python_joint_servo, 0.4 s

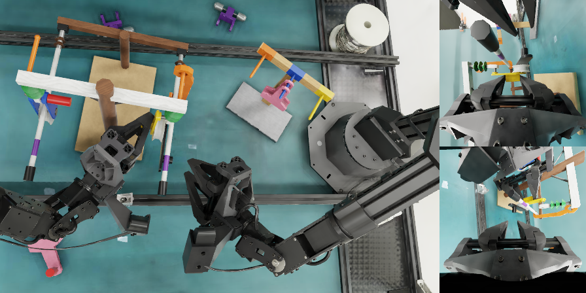R joints 40 10 34 -67 70 69, -72 -105 115, 67 56 -49, 63 -7 77, 24. L joints -23 28 21 100 75 -47, 4 -24 130, 75 -66 -10, -4 10 -99, 36. Camera -171 -3 758, 22 -22 -95, -3 -97 22
right.servo_j([0.702, 0.179, 0.593, -1.171, 1.220, 1.201])
right.gripper.move(0.024)
left.servo_j([-0.410, 0.497, 0.368, 1.750, 1.311, -0.823])
left.gripper.move(0.036)

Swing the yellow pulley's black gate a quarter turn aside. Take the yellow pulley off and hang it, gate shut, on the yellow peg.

right.gripper.move(0.025)
left.servo_j([-0.408, 0.512, 0.347, 1.761, 1.314, -0.813])
left.gripper.move(0.024)
